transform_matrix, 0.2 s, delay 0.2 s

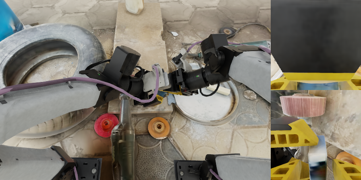R 251 -92 176, 6 74 -67, 21 -67 -72, 39. L 248 -68 167, 18 -78 -59, -98 -13 -12, 50. Camera 2 -1 625, 48 2 -88, 2 -100 -1
right matrix: 0.975 0.211 0.065 0.251 0.095 -0.666 0.740 -0.092 0.199 -0.716 -0.669 0.176; gripper: 0.039
left matrix: -0.017 -0.984 0.176 0.248 -0.606 -0.130 -0.784 -0.068 0.795 -0.120 -0.595 0.167; gripper: 0.050

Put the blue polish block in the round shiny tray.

right matrix: 0.972 0.222 0.075 0.255 0.095 -0.664 0.742 -0.092 0.215 -0.714 -0.666 0.177; gripper: 0.021
left matrix: -0.017 -0.984 0.177 0.248 -0.606 -0.131 -0.785 -0.068 0.795 -0.120 -0.594 0.167; gripper: 0.045
